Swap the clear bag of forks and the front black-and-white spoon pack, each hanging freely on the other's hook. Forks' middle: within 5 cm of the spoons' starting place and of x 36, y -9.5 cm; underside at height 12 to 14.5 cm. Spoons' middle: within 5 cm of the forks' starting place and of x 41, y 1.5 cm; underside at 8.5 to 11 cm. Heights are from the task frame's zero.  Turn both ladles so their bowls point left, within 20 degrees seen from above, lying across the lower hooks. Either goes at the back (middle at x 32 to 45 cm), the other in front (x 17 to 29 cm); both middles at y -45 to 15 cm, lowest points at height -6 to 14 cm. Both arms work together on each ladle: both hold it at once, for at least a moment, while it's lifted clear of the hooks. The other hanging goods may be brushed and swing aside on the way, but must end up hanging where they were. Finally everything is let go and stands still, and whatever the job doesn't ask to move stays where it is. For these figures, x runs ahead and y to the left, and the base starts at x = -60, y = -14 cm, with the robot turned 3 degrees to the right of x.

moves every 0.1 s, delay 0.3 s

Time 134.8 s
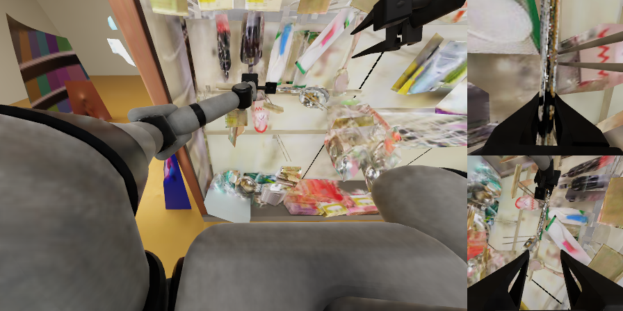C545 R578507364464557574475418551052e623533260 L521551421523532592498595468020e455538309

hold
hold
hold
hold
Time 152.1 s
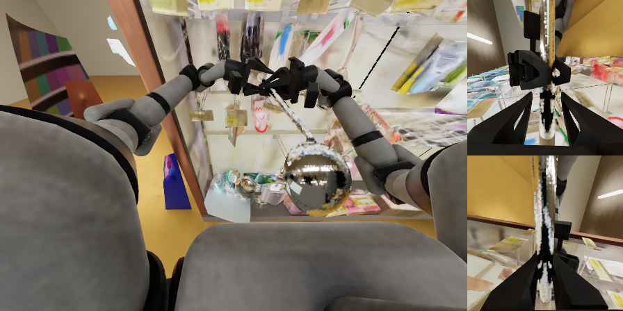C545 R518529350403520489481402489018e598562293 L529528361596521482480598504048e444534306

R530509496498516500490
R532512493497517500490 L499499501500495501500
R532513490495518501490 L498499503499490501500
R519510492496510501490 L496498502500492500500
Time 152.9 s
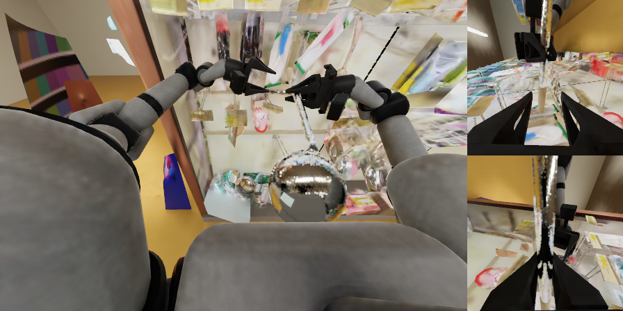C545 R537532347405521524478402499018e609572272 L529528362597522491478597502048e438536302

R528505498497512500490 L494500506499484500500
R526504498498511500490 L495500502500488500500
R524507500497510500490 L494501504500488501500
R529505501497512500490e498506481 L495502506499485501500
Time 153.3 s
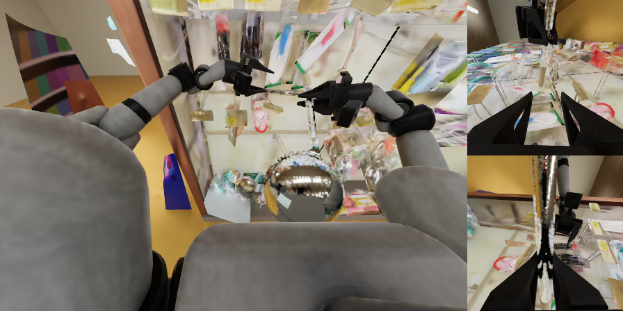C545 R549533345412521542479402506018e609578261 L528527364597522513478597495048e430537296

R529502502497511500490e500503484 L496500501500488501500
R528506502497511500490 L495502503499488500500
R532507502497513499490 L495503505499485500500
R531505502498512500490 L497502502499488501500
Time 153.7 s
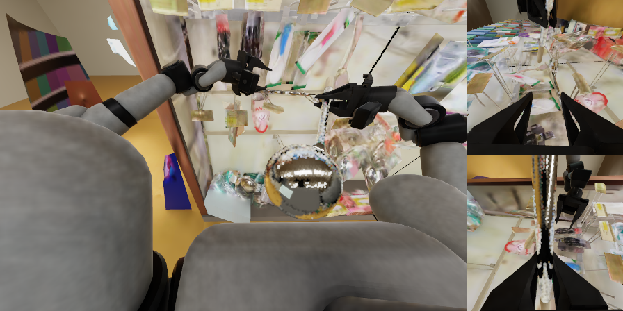C545 R559535346418523553480403511018e608581255 L526527366593523527478597492048e424535290

R530508500497511500490 L497500501500489501500
R534510498497512499490 L496500504500486500500
R536511498497512500490 L497499501500487500500
R534514497497510500490 L497498503500488501500
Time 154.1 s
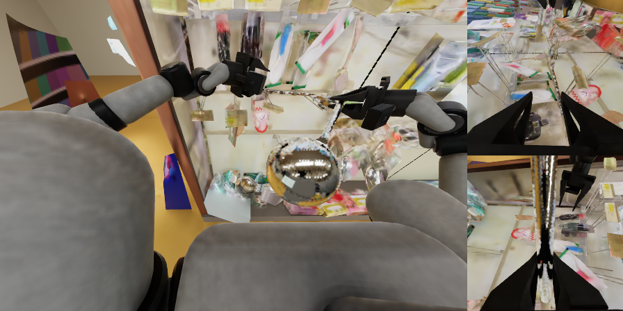C545 R570536346428525564481403516018e607583250 L525528368587525543480597486048e421532286

R535514496498511500490e495503483 L497497505501487502500
R534513495498510499490e496502484 L498498504501488501500
R532513494498509499490 L499497504500487501500
R534513494498510499490 L498498508500485502500
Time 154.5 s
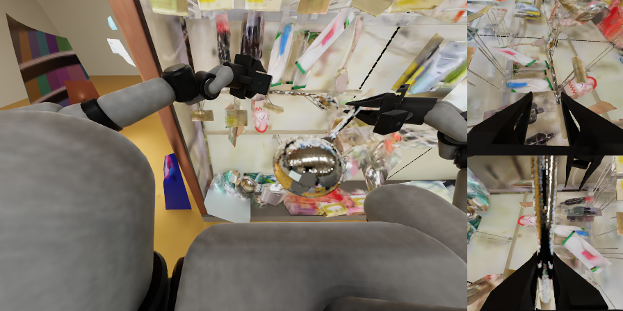C545 R585541344441528575483404523018e604586244 L523529371575527561482596479048e420530284

R529512495499509500490 L502497504500489502500e507486505
R523511496499507500490 L503497506500488502500e511485509
R519509496499505499490 L500496513500484503500
R513505498499503499490 L499497517500481503500
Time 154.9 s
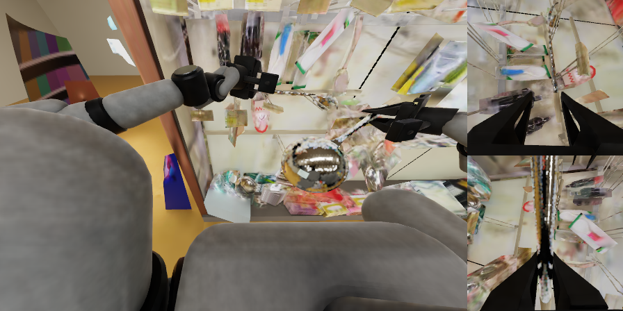C545 R596544343450529581485404526018e602587240 L521531374563529572484595475048e421528285

R505503499 L502499515499483503500
L503497508500490502500
L503496507501492502500
L499499509500490502500
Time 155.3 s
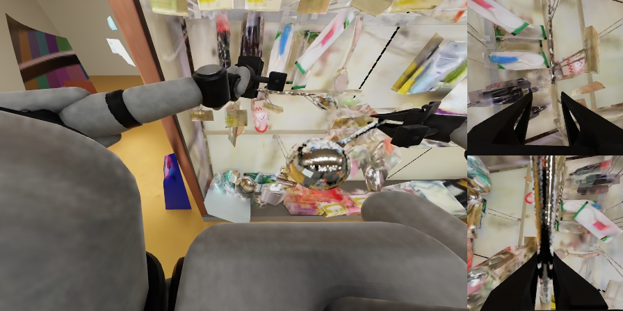C545 R602547342455530584487405527018e601589238 L520532380540534585487594468048e428525291

L501500508499491502500e517488510
L503497506500492502500e516488509
L501496506501492502500
L501498506501493502500
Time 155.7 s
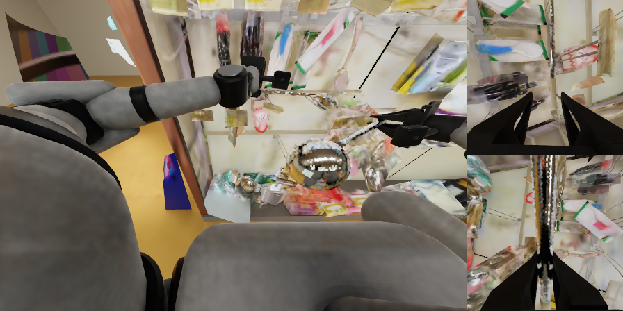C545 R602547341455530584487405527018e601589238 L520533383530536588489593466048e434523296

L501499506500493502500
Re503496496 L500497504500495501500
Re503496496 L502496501
R499498501 L500497500
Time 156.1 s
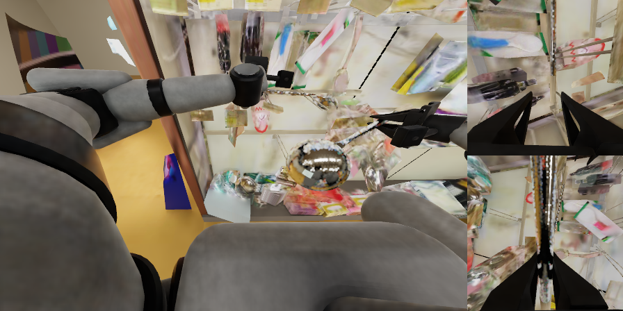C545 R602547341455531584486405527018e601589238 L520533385519537591491593464048e439520299

R500497501 L499498500
R500497501 L499498500
R500497501 L499498500
R500498501
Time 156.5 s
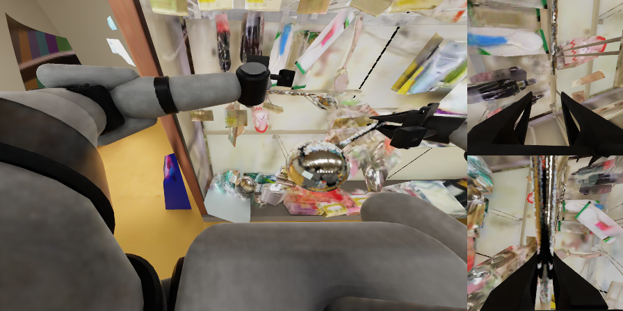C545 R602548341455531584486405528018e601588237 L520533386516538591491593463048e441520300

hold
hold
hold
L501503507
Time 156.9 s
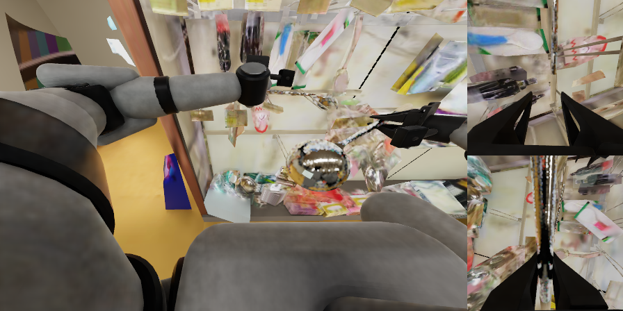C545 R602548341455531584486405527018e601588237 L520533386516537591491593464048e442520300

L502508514
L504515523499500499500
L506520528498500498500
L505519525
L506515525499500498500
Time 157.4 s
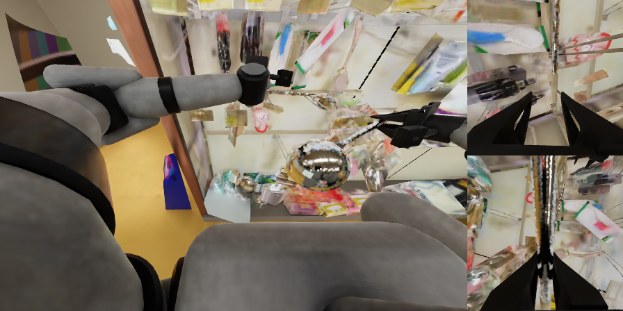C545 R602548341455531584486405527018e601588237 L520535390515537592491593464048e443521301

L508515528
L507519529499500498500
L507518525
L507512522
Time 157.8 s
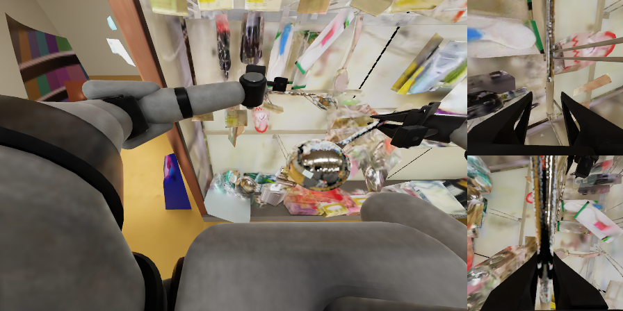C545 R603548341455531584486405527018e601588237 L521543402514539591492592462048e449527305

L505507515
L505506513499501498500
L504505513
L503504512
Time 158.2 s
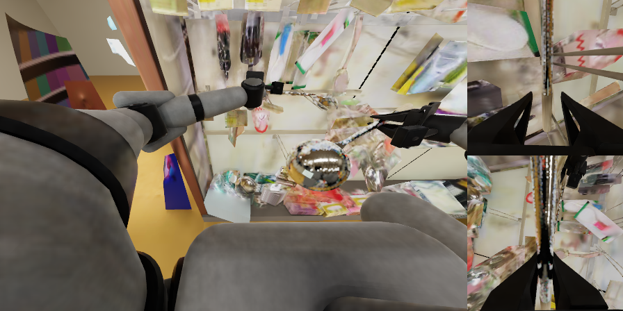C545 R603548341455531584486405527018e601588237 L522549411514540590493591460048e454531308

L504505508
L504503508
L503502508
L503501507
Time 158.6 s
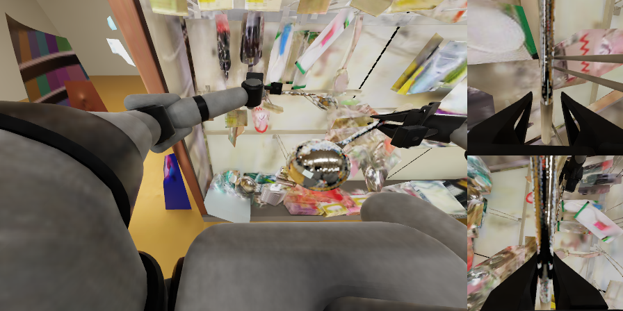C545 R603548341455531584486405527018e601588237 L523551415515541590493591459048e457532309

L503502507
L502502508
L502501505501500499460
L501501502501500499460
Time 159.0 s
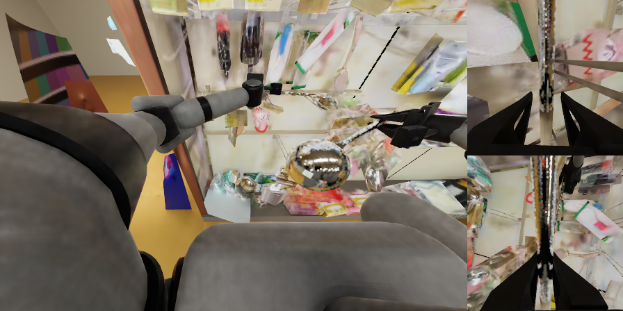C545 R603548341455531584486405527018e601588237 L524553418515541590493591459048e459533310

L502500500500500499464
L501500500500500500480
L501499500500501500480
L501499501500501499480
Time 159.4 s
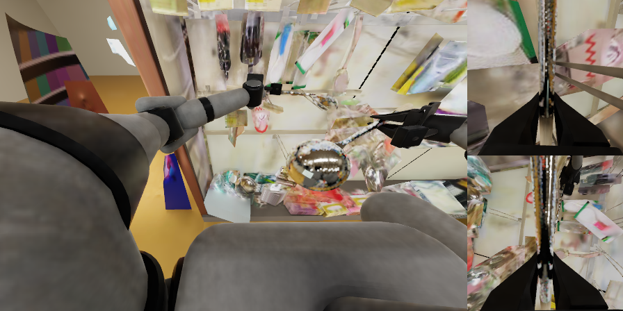C545 R603548341455531584486405527018e601588237 L524553419515541590493591460021e460534311

hold
hold
hold
hold
L501492497500501501490
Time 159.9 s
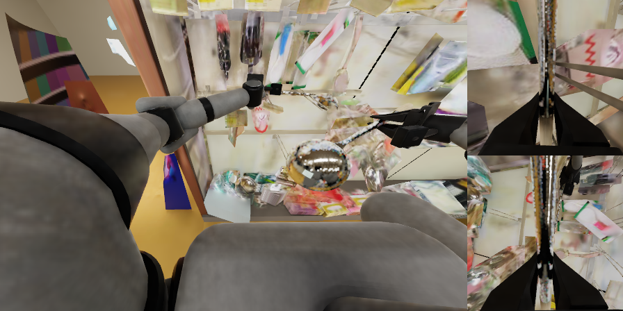C545 R603548341455531584486405527018e601588237 L524553419515541590493591460021e460534311

L502485495501502503490
L504479490501503504490
L506472487502504504490
L504470478502503502490
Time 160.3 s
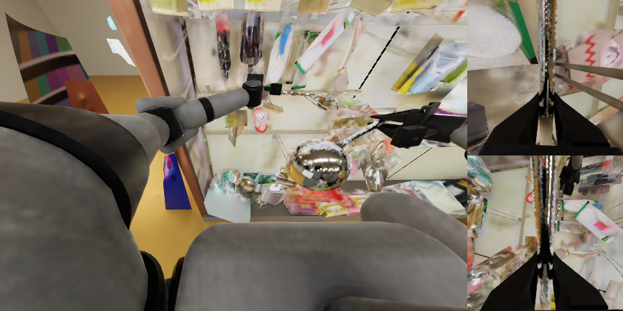C545 R603548341455531584486405527018e601588237 L524553419515541590493591460021e460534310

L499470471502500499490
L497478479
L496481479502498498490
L495482472502497497490
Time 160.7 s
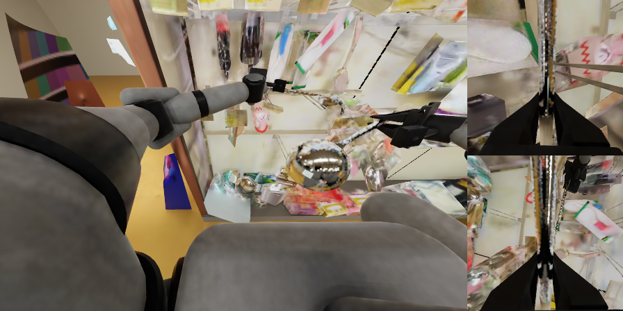C545 R603548341455531584486405527018e601588237 L526546412518542589488591460021e456529309

L497478468502498497490
L496475468503499497490
L494474468504499497490
L493477470504499497490
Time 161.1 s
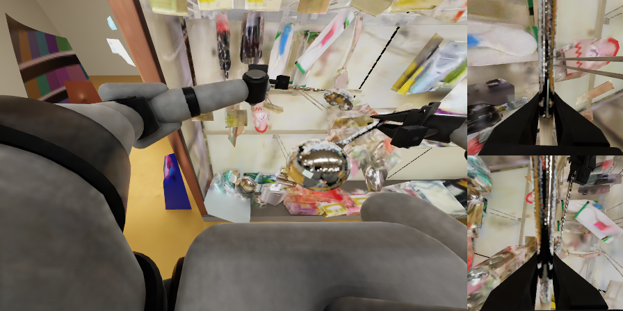C545 R603548341455531584486405527018e601588237 L524542402517541590493591460021e450527306

L493477469505501498490
L493475468505504498490
L492475470505504498490
L487471474506506497490
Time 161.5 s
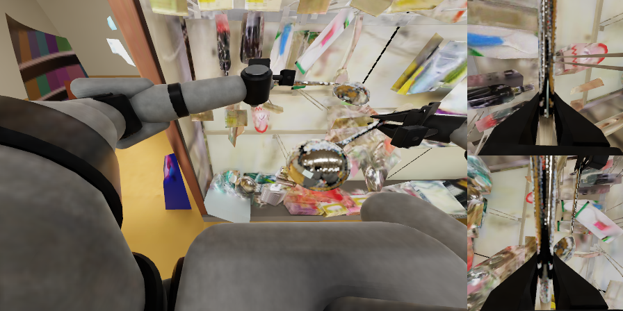C545 R603548341455531584486405527018e601588237 L523534388519537591498593462021e443524302

L484471475506508496490
L483473478506508497490
Re503496496 L481475482504509497490
Re503496496 L480472483504511496490
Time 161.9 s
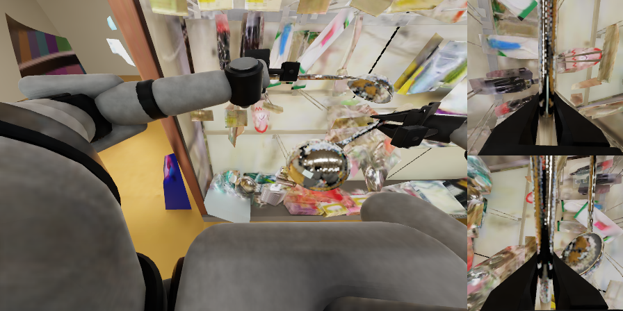C545 R603548341455531584486405527018e601588237 L520524376529531591498595469021e433523295

L480475488505509497490e473486466
R501498499 L481481489504511497490e475480461
R501498499 L480476488503515496490
R494496505 L477471491505515495490
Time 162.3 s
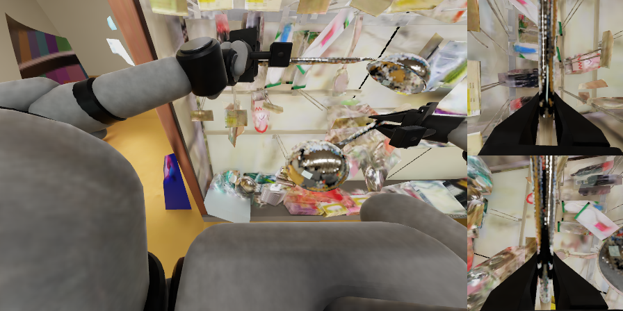C545 R602548342454531583486405528018e602587237 L514516370542525587499596473021e422522285

R488494510499501500490 L480483493502516495490
R477489517 L483492498499515495490e495483476
R470485522500500498490 L483491500500512496490e498485484
R474486519 L489487498501509497490
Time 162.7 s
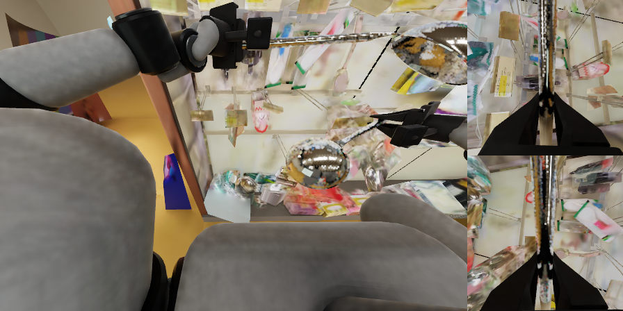C545 R602547342456531584487405528018e602587237 L508506365562517576499598478021e414516271

R475487519501501498490 L495485496501509497490
R474488522 L494491498500508497490
R472487522500501499490e517481511 L494493499500507498490
R472486523e519476513 L496496499500503499490
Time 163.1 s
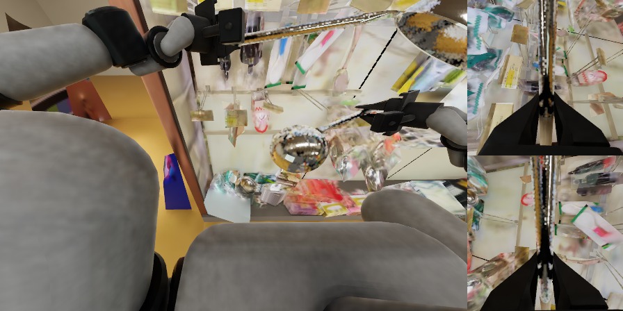C545 R593543350457532585487405529018e605585241 L503504364575514564501598478021e413513265

R472488524499500499490 L499496500
R472491523498500500490 L501495498
R473488523499501500490 L501495499e502492498
R473487525 L501494499e502492498
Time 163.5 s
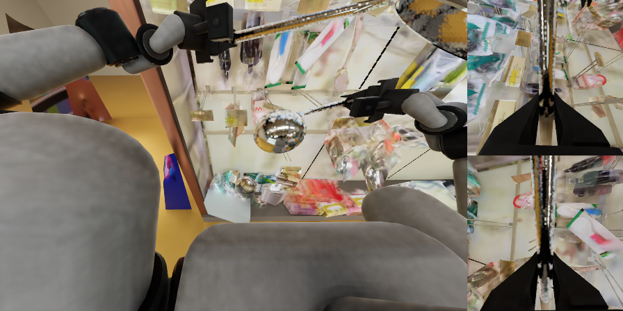C545 R582539360458533585489406531018e611577247 L501503364580513559501597477021e412514266

R473488524499500499490e518461521 L501492498
R474488524499501500490e517455522 L500494499
R474488526499502500490
R475489525499502500490
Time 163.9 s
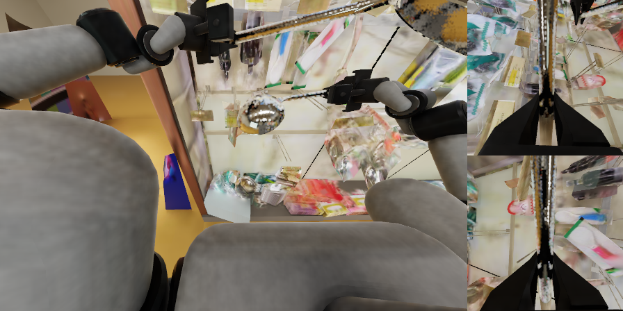C545 R572537370459535584492407535018e617567255 L501502364580512559501597478021e413513265

R478491525499506499490
R481491528499510500490
R483489525500510499490
R484485527501512500490
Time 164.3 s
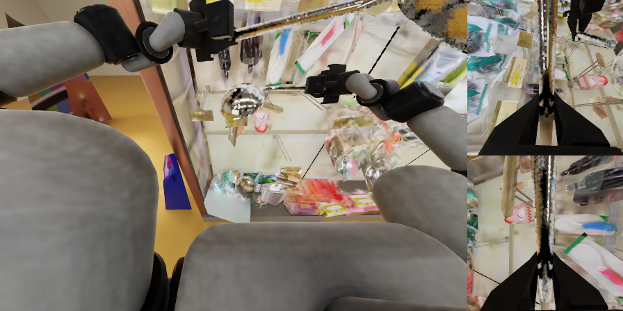C545 R563537379460538584496408539018e620552264 L501502364580512559501597478021e413512265

R482486530501515501490
R484490521500510501490 Le502493498
R485494520501509501490e479496529 Le502493498
R493497526501515500490e474494532 L500496500
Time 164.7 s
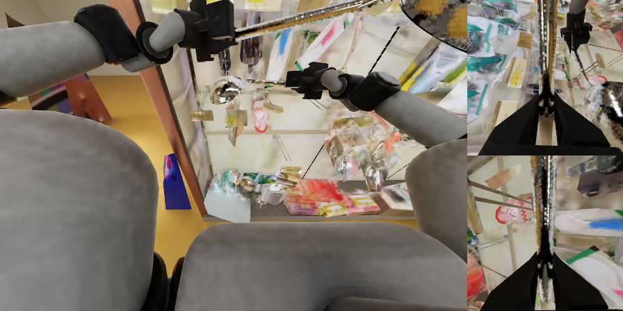C545 R558539390476542588503410544018e617542276 L501502364580512558502597478021e413512265

R495505528502516500490 L501497499
R489509522502511499490
R493513513502506496490 L500502500
R498516507502503494490
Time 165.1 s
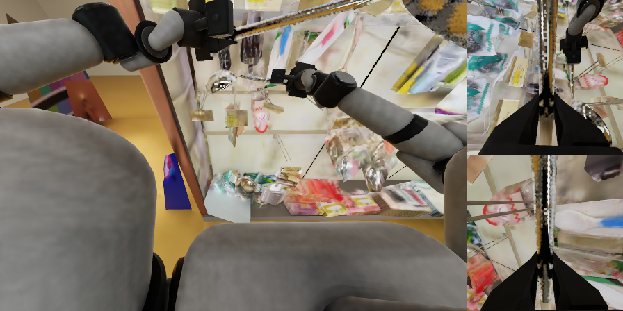C545 R555544401496544590514412544018e607543289 L501501364580511559502598478021e413511264

R496513505502500493490
R492511507501500493490
R490504513501499496490
R490498520
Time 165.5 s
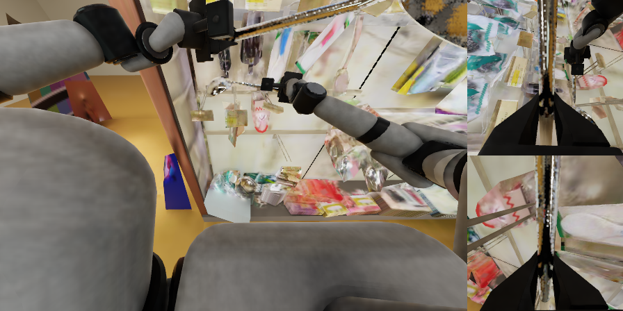C545 R554551405504543590511410543018e601545295 L501502364580512559502597477021e413511264

R495497523501500499490
R497496522
R495494515
R496493512
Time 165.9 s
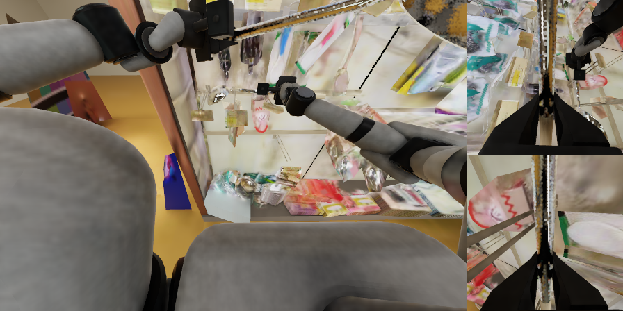C545 R552554412506544590508410543018e597545298 L501502364580512559502597478021e413511264

R498493511
R498493511 Le502494499
R497493510 Le503494499
R497492509 L501495500
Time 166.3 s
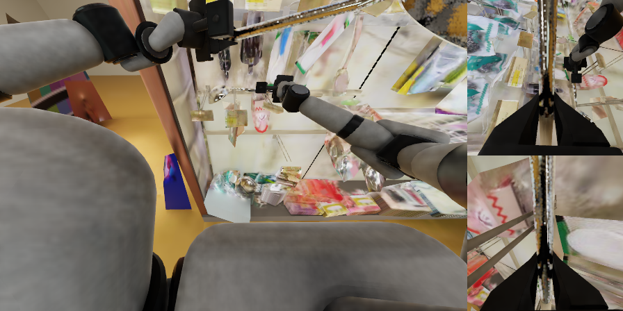C545 R551554416506544590508410544018e593545301 L501502364580512559502597478021e413510264

R497494507502499498490 L501496500
R498495507502499496490 L501499500
R498495507502499496490
R498495504
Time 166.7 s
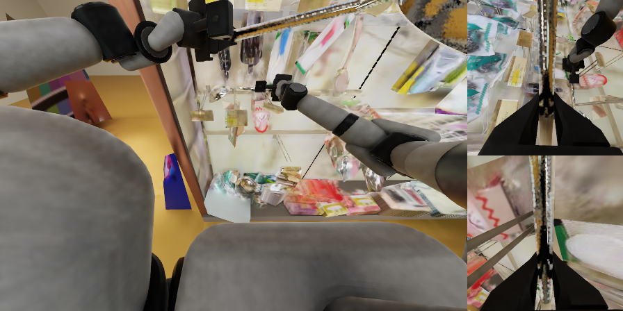C545 R551555420506544590507410544018e590545302 L501502364580512559501598478021e414509264

R498498501
R499499500
R499498500
R499498500
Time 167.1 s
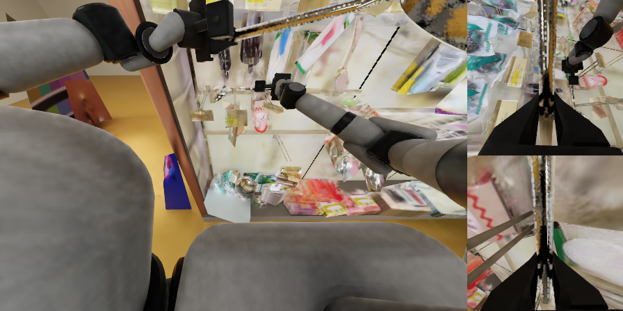C545 R551554422506543590505410543018e589545303 L501502364580512559502597478021e414509264

R499498500
R499498500
hold
hold
R500499500500500500527 L507502501499505499490
